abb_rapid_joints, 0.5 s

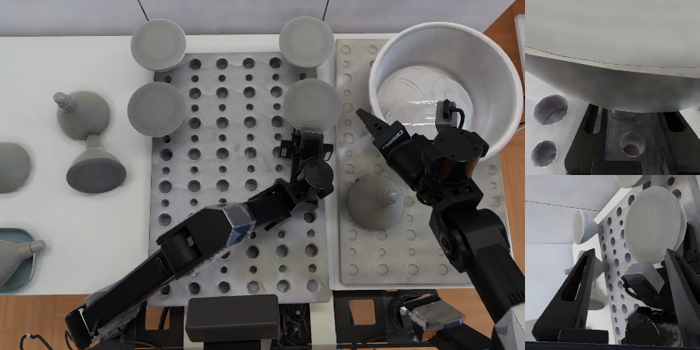R joints 15 79 -60 5 15 64, 344 -195 229, 76 46 -45, -19 -51 -84, 56. L joints -61 149 -97 -37 55 -8, 412 -115 45, 97 -9 -21, -10 -100 -2, 31. Camera 126 -9 868, 20 -1 -98, -2 -100 1
T_ROB_R: MoveAbsJ [15.4,79.4,-60.0,5.4,14.8,63.8], vmax, fine, tool0;
T_ROB_R: g_MoveTo 55.8;
T_ROB_L: MoveAbsJ [-60.9,148.7,-96.5,-37.5,54.6,-8.4], vmax, fine, tool0;
T_ROB_L: g_MoveTo 31.1;

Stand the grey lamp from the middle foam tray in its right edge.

T_ROB_R: g_MoveTo 57.2;
T_ROB_L: MoveAbsJ [-60.8,148.8,-96.4,-37.3,54.6,-8.5], vmax, fine, tool0;
T_ROB_L: g_MoveTo 56.5;
